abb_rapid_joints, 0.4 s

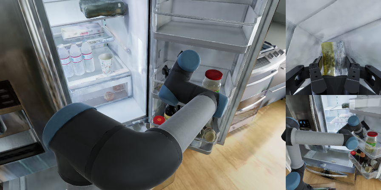R joints -241 -78 94 -139 -65 7, 533 -474 609, 61 -23 -76, -73 -54 -42, 49. Camera -122 1 1172, 69 -34 -63, -43 -90 0
MoveAbsJ [-241.2,-78.2,94.0,-139.3,-64.7,7.3], vmax, fine, tool0;
g_MoveTo 49.2;

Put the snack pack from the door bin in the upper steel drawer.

MoveAbsJ [-241.2,-77.8,93.6,-139.4,-64.7,7.3], vmax, fine, tool0;
g_MoveTo 5.3;
